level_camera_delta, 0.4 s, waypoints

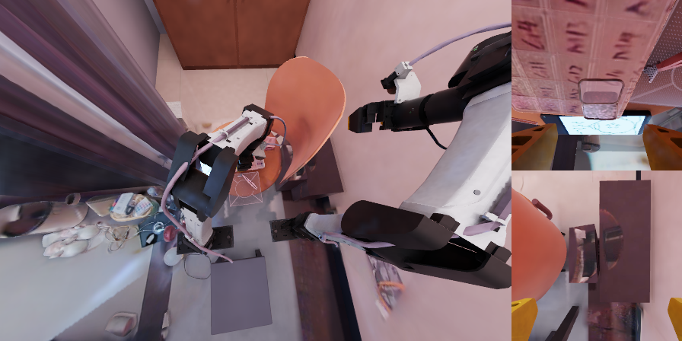R 335 319 253, -6 89 45, 99 1 12, 94. L -47 557 228, -39 92 -9, 27 2 -96, 61. Camera 631, 5 95 31, 100 -6 0

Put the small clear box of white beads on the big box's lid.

R500500500500500500501 L507547502492499510501
